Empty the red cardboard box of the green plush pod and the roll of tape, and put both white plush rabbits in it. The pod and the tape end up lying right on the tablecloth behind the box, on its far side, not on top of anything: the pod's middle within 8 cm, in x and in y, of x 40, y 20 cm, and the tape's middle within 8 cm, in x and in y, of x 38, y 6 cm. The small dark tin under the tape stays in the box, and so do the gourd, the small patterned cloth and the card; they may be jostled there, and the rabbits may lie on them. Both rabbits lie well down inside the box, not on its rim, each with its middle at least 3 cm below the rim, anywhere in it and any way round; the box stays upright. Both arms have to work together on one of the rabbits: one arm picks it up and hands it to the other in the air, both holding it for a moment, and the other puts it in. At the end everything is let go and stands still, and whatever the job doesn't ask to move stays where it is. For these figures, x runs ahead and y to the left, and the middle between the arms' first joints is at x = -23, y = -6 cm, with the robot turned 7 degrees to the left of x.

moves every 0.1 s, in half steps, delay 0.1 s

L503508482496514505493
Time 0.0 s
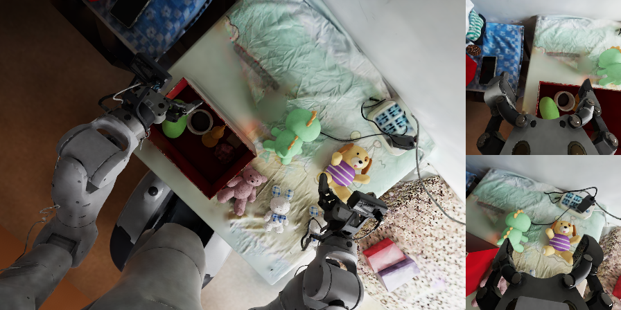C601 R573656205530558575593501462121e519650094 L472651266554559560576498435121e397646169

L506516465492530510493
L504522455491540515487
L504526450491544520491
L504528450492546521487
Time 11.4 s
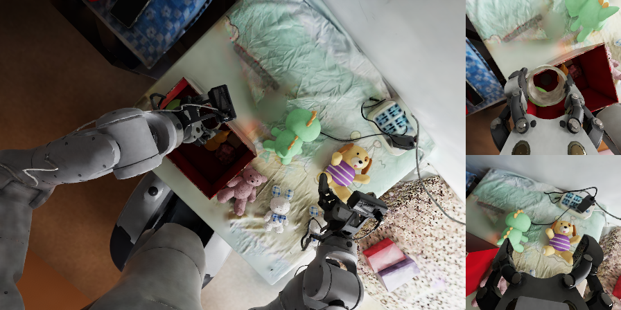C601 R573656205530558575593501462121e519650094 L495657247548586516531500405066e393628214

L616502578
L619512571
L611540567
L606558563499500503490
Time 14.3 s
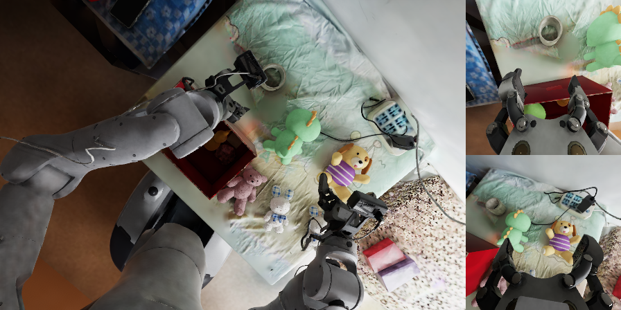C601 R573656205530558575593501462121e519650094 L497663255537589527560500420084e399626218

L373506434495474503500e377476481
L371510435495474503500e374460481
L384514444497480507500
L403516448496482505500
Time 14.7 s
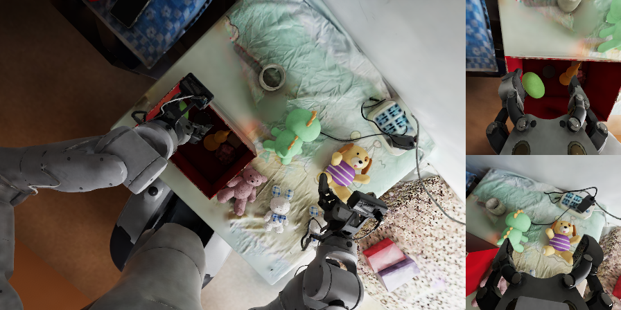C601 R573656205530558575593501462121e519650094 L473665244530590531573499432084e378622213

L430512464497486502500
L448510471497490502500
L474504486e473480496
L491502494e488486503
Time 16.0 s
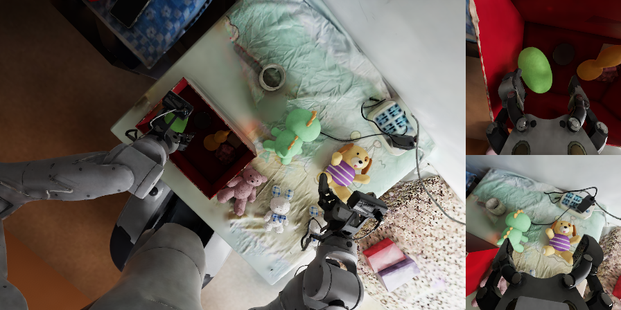C601 R573656205530558575593501462121e519650094 L463688239516593532582505443085e374626206

L494550506499490510500e528530480
L495546492496494509500e523530476
L497536481492496505460
L496518490497498502460
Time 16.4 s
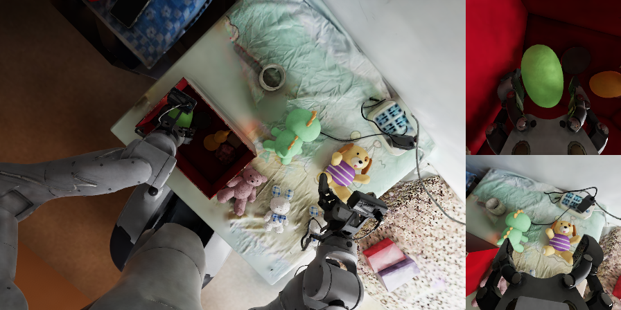C601 R573656205530558575593501462121e519650094 L462696240509594533585510448077e378630204

L498506497498498501460
L499504498500498500460
L499504498500500500460
L497502499500500500460
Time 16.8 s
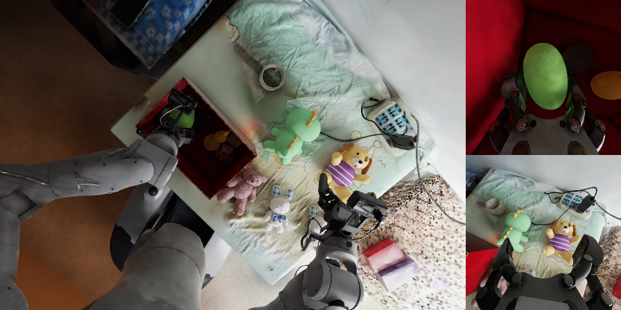C601 R573656205530558575593501462121e519650094 L462696240509594533585510449075e378630203

L496502498
L496502498
L499502498
hold
L508468497500506496490
L516434495501512490490
L520398502502516485490
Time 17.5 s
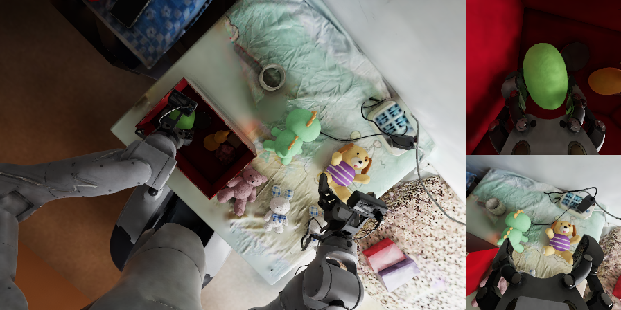C601 R573656205530558575593501462121e519650094 L463690239514594532583507445075e376628204

L518382503501518483490
L506378510499516484490
L494382513496512490490
L485406521500506496490
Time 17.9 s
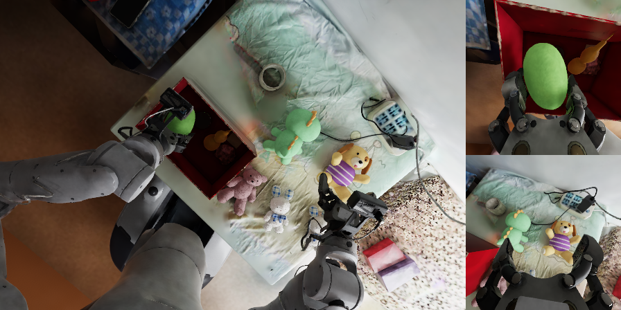C601 R573656205530558575593501462121e519650094 L464668239525593527577498436075e371622208

L487426525
L492464514e492468524
L500486507e497478518
hold
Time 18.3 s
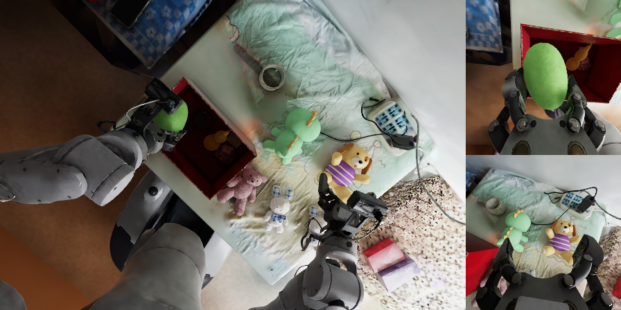C601 R573656205530558575593501462121e519650094 L463659242527592528576497435075e369616212

hold
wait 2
L525496532501500502490
L549494562
L570492591
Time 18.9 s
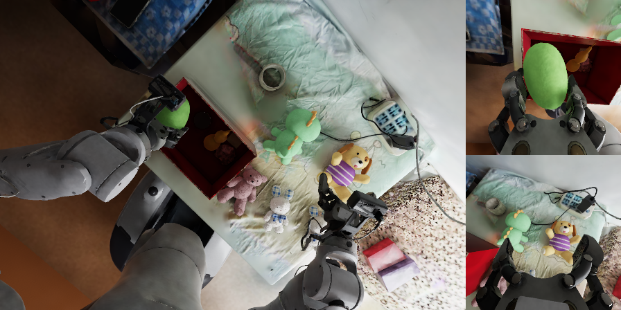C601 R573656205530558575593501462121e519650094 L467659247526592528576498435075e374616216

L579494602503500501490e590490559
L582500607e592480560
L581502609504500502490
L583514604
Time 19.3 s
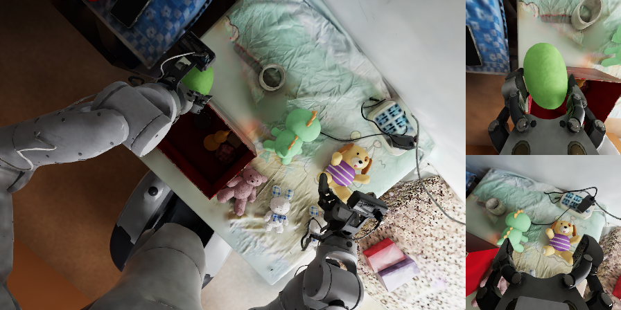C601 R573656205530558575593501462121e519650094 L483659268525592529575500434075e392615225

L583522601502500503490
L576544594e607478522
L571558590e608474514
L548586569
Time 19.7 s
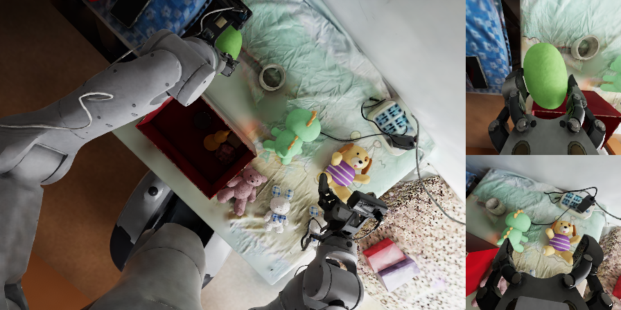C601 R573656205530558575593501462121e519650094 L499667288525592530575502434075e413614229

L536604549
L519604526498498504490
L512588516
L509566511
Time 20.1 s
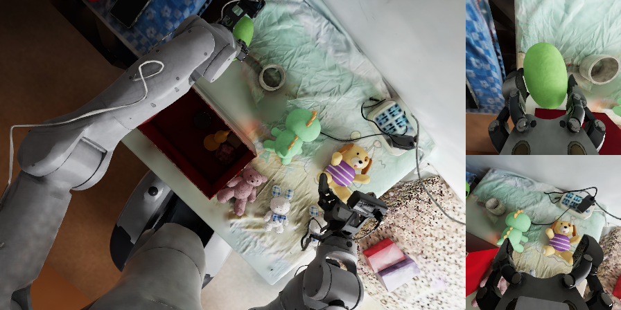C601 R573656205530558575593501462121e519650094 L505686295524592530575502434075e428613227

L504554507
L502538506
L501528502
L501516502501500502515
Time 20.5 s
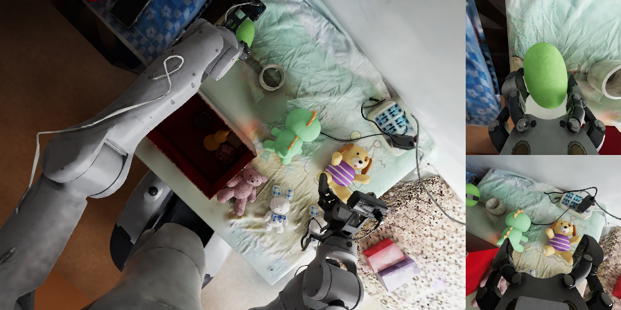C601 R573656205530558575593501462121e519650094 L506694296524592530576502435075e436611224

L500508500501500502515
L500504500501500502512
hold
hold
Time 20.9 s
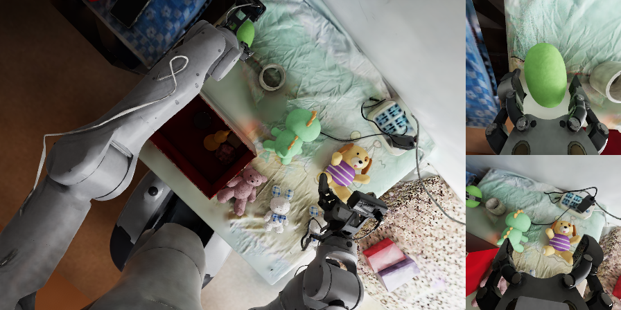C601 R573656205530558575593501462121e519650094 L506695297523592531576503435087e438611224

hold
hold
R479514475485496507500 L502460489496502498500
R461528449468492513500 L504420481491504494500
R445536428459490517493 L512390466489506486500
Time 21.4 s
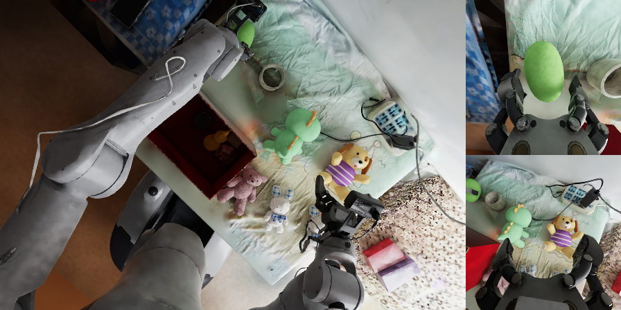C601 R568660200525569568593502464121e522649092 L506688295525593528575500434087e433612226

R436540418454490517493 L514382451485506484500
R429546410451488517492e649438422 L520388428480506480500
R426552405450486518495e744370399 L525396413475504476500
R434568381440482510494e735344426 L527408400474506474500
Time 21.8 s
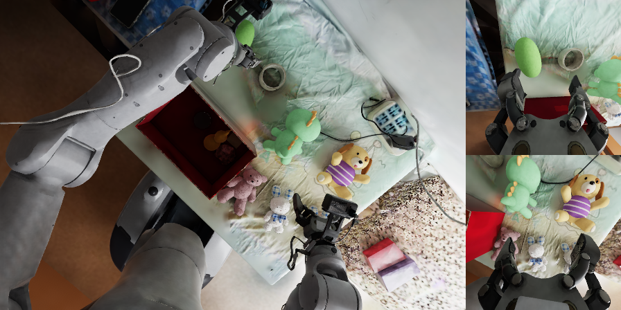C601 R553668186507588547595508470112e537641086 L510665281538592513572480433087e420613229

R433574365436484507500e682350470 L527412397474506474500
R450564380447486503495 L527420393473506472500
R461546413462488500500 L527422390473506472500
R466532446476492503500e538462519 L528436383469504470500e467524485
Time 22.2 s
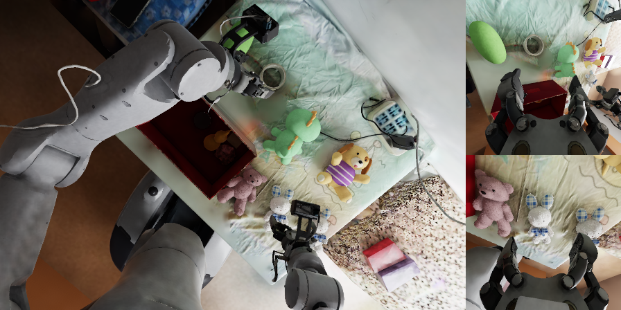C601 R540681163499599513597504476106e564622080 L516648259555583494563454437087e414617227

R478522462484494501500 L531444376468504468500e467530478
R494512483492498498500 L521470392474504474500
R498504494 L521480402477504475500
Re519476507 L515492427481502481500
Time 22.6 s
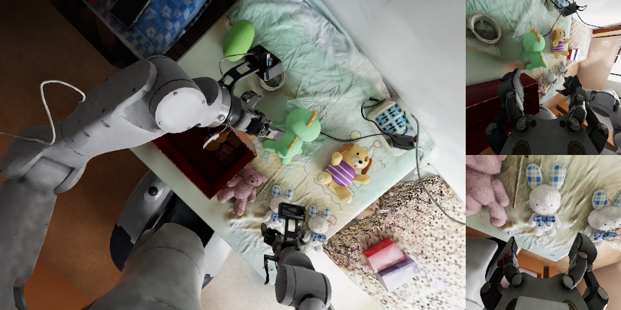C601 R536684159498600506598503478106e568618083 L522639238570567478549431447087e409623222

Re521472508 L511496446484502486500
R509500499 L506498472493502493500e490508492
R504500500 L501500490e491498501
hold
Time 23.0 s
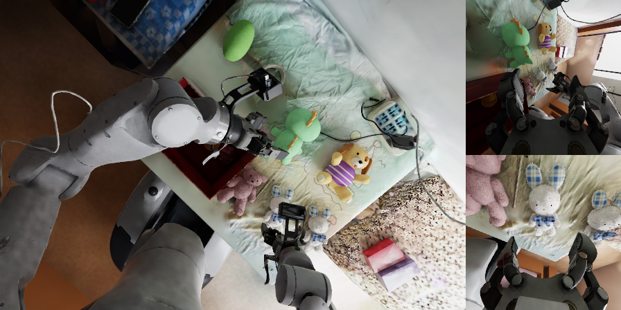C601 R536684158498600506598503478106e570615084 L523639231574562473545425451087e408627218

hold
hold
R503528505515500498500
R506556510532500494500
R498564489531500492500
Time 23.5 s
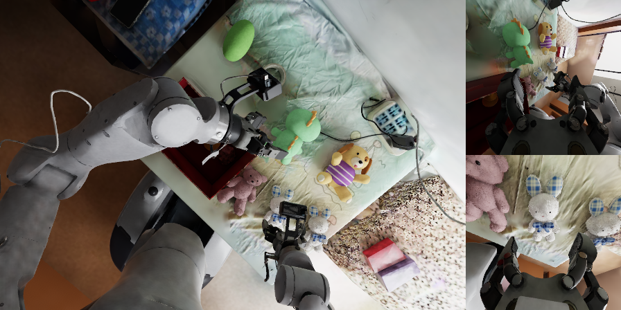C601 R538688162501598520598503479106e570614080 L523639231574562473544425451087e407627219

R492558479528500492500
R490548480522500493500
R491544478516500495500
R496536486511502495500
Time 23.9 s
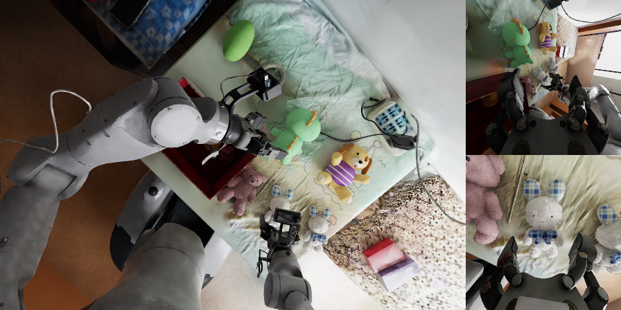C601 R537697161507592538598502479106e567611072 L523639231574562473544425451087e407627219

R496532486506502498500
R497520495504500500460
R497512495502500499460
R496506498500500500460e490508492
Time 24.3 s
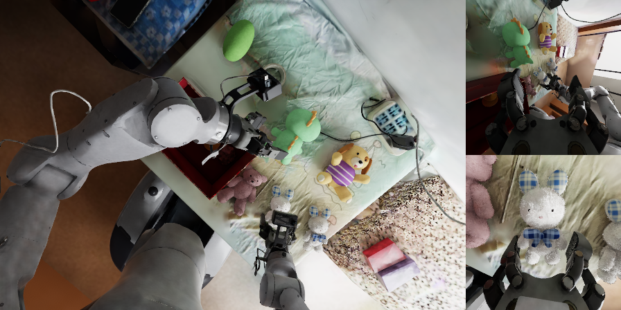C601 R537701160509590542598501478082e566612070 L523639231574562473544425451087e407627219

R496504498498500501460e491508494
R496502498498500501460
R499502498500500500460
hold
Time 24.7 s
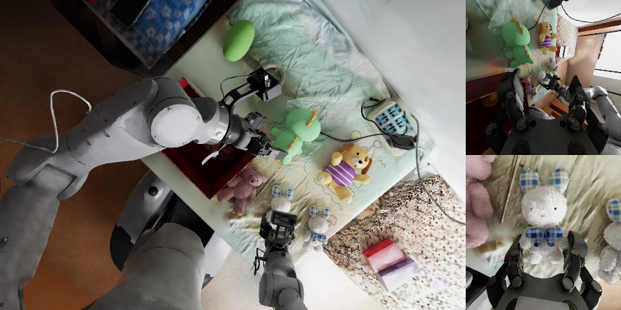C601 R537702160509591541598500479081e565612069 L523639231574562473544425451087e407627219

hold
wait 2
R509468506502494515490
R519436514504488528490
R536400539510490527490
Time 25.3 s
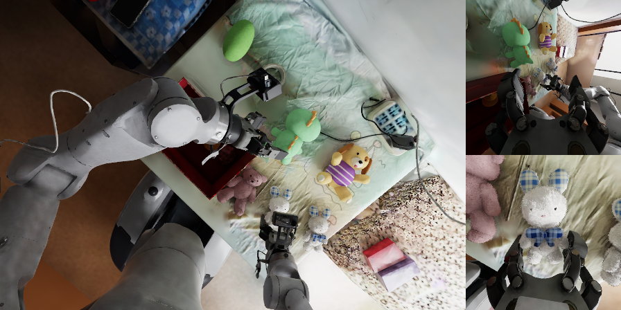C601 R537696161495590542598514482081e568605069 L523639231574562473544425451087e407627219

R533386552513494527490
R522384572517500523490
R515390580516504518490
R487406596517510520490
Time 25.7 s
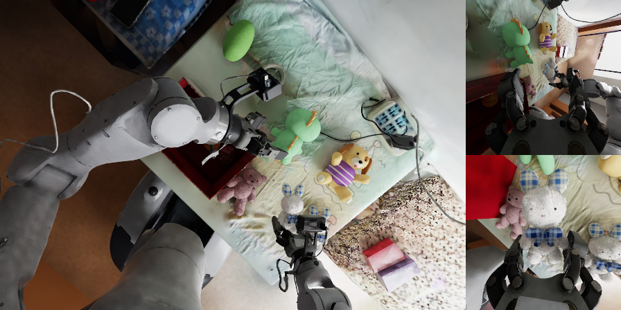C601 R540675173478584550593534485081e572596071 L523639231574562473544425451087e407627219

R477418609521516518490
R457430619522518519490
R452436623523520518490
R443442624523520518490
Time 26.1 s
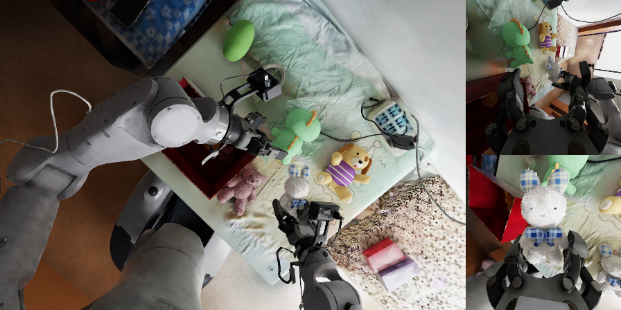C601 R534662194477574563586546477081e568613079 L523639231574562473544425451087e407627219

R442448622521520515490e451612595
R446458605517518513490e451592590
R449464587516514511490
R464474563511510507490
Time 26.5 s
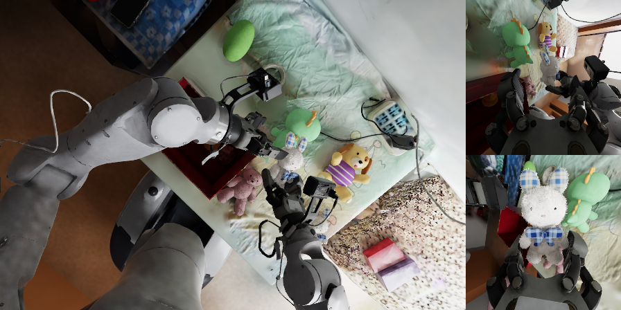C601 R526654214481564574578555472081e561630093 L523639231574562473544425451087e407627219

R472482546508506505490
R486490526506504501490
R494494509
hold
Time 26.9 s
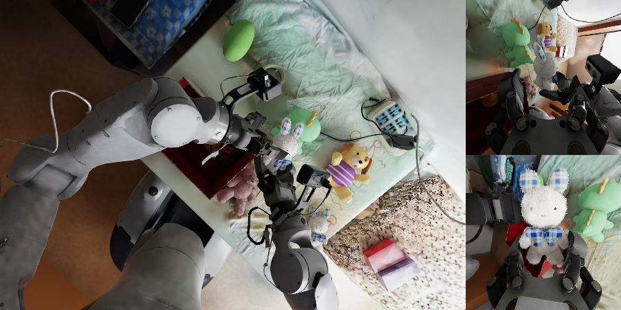C601 R523652220483561577577558471081e558635100 L523639231574562473544425451087e408627218

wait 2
L522516491
L546534483
L553544476502500499500
L548542479
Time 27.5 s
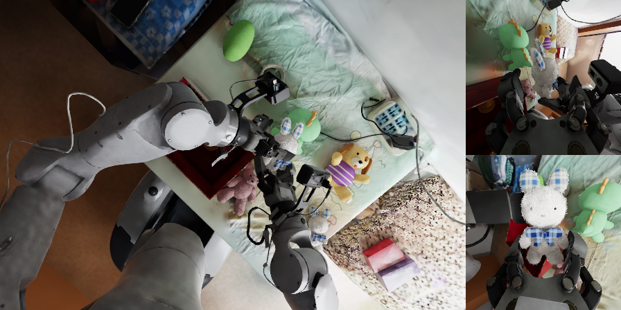C601 R523652220483561577577558471081e558635100 L530643229575561474544425450087e412628217

L537534484
L529530486
L515516493501500502460
L505508497501500502460
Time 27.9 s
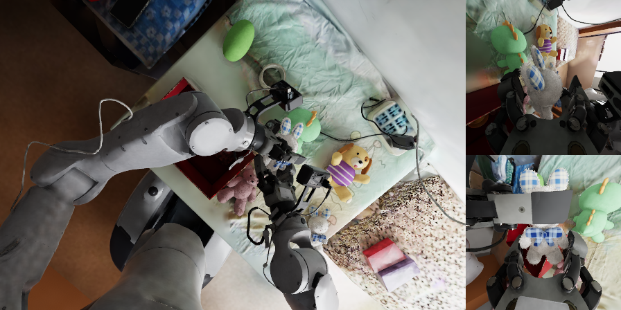C601 R522652220483561577577558471081e558635100 L536648226575561474544425450076e416630215

L502504499500500500460
L502500496500502500460
L502500496500502500460
L502500496498500501460
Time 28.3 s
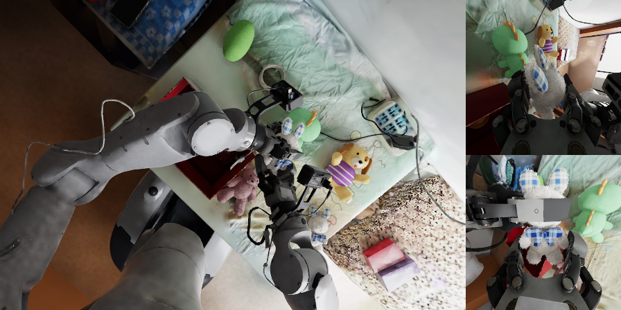C601 R523652220483561577577558471081e558635100 L536649227574562475544426449057e416629215

L502500496500500500460
L502500496
L502500496
L502500496
L502500496
L502500496
L502500496
L502500496
L502500496
R497500499498498501525 L502500496
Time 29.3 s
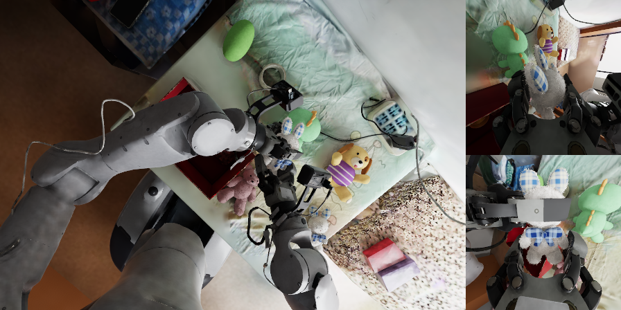C601 R523652220483561577577558471081e558634099 L536649227574562475544426449056e417629215

R498498497498498501525 L502500496
R514486465494494502521 L502500496
R536470437491492501505
R566474410482490495500 L471502502505514508490
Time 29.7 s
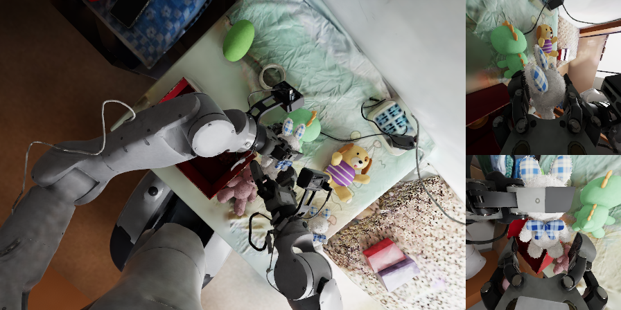C601 R524650213477564573576558473104e561630095 L536648226575562474544426449056e416628217

R582488394475488490500 L441504504512526519490
R595508392473488484500e538420422 L418502516521534522490
R597524396470486479500e528418428 L406500517527540523490
R592542399469486477496 L401504520529540524490
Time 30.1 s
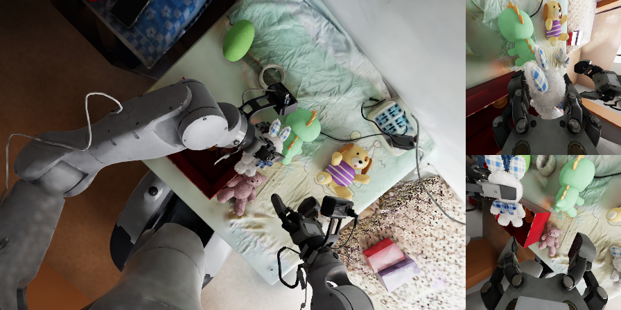C601 R538651192474579556584547473104e569615081 L521650226557575466539439431056e411622223

R595552404470488474500 L403506519530540521490e453434549
R590566403470488474494 L402510517532540520490e447434543
R586572405472486475500 L399512519535540518490
R581580408472486475494e509430477 L402514517536542515490
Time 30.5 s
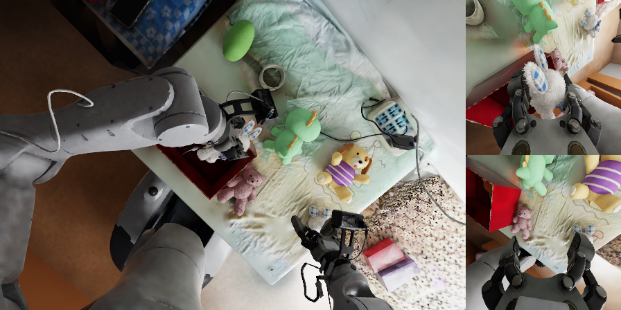C601 R554663173483591537593527476098e573599072 L501652228536589471521462410056e402611231

R580584409473486472500e507446489 L403516514535542514490
R563574424479488478494 L404518513534540512490e432446512
R552564436481490481500 L403520514534540509490e425440509
R538546455487494487500 L413518515530536507490
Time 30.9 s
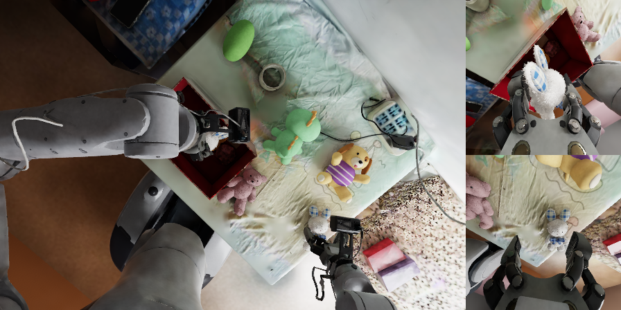C601 R567678157496598521598508483091e574590070 L482655231522596485494486401056e391604232

R524534471492496491500 L427518511527530504490
R518516487496498493500 L449514506520520502490
R505504497 L461514501514514503490e466462498
R505498504e501492502 L479506501506508501490e483468504
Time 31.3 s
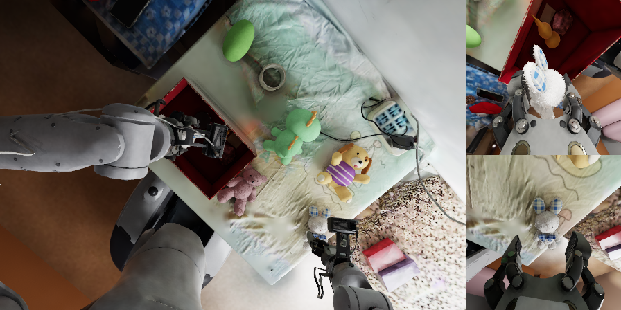C601 R570683153499599516599504485091e574590070 L471659231519598495478500403056e381598231

R506498506 L490500506
R508496505 L499498506
R508496505 L499498503
R505496504 L499498503
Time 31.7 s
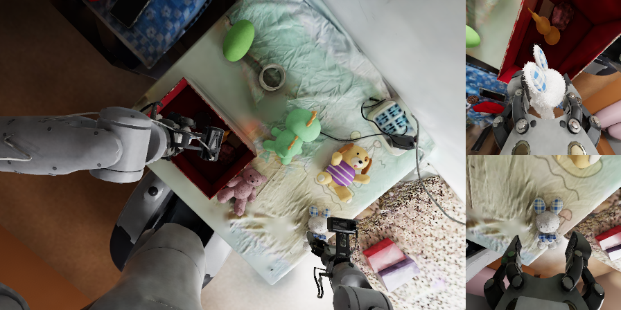C601 R570683153499599517599504485091e574590070 L470659232519598496476501403056e379595231

R505498504 L498498504
R505498504 L498498504
R505498504 L499498503
R505498504
R505498504
R505498504
R505498504
R502498503
R502498503
hold
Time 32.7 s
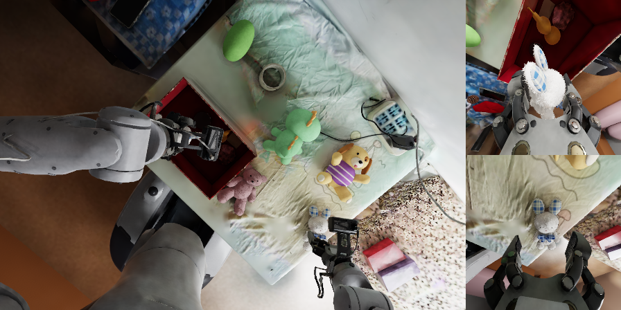C601 R570682154500599517599503484091e574589070 L470659232519598496476501403056e380596232

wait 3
L504536502502502503490
L508572502504506507490
L505608492504510510490
L501622490505510511490
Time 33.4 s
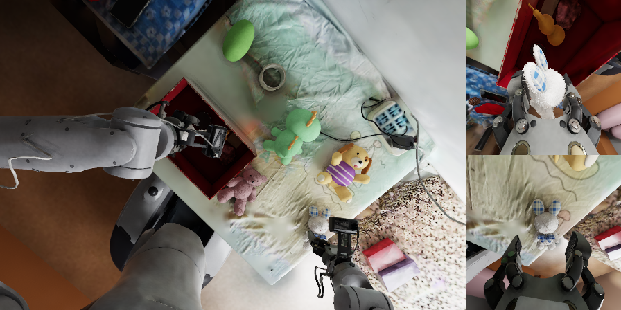C601 R570682154500599517599503484091e574590070 L472670233516599500473504404056e383599232

L492612491502508511490e529528498
L487596491500506507490e521520499
L487572501502504506490
L487558499500504504490
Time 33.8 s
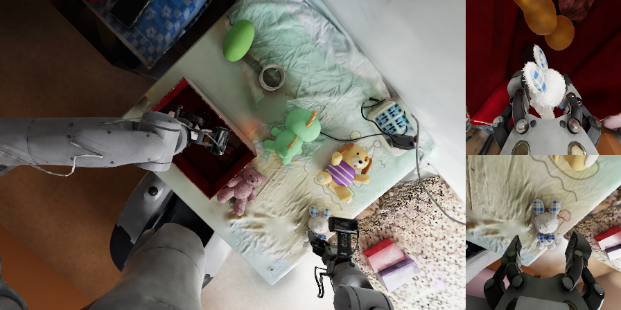C601 R570682154500599517599503484091e574590070 L470689233511599501469504405056e387604231

L491542496
L491534496
L495520496501502502524
L495514496501502502524
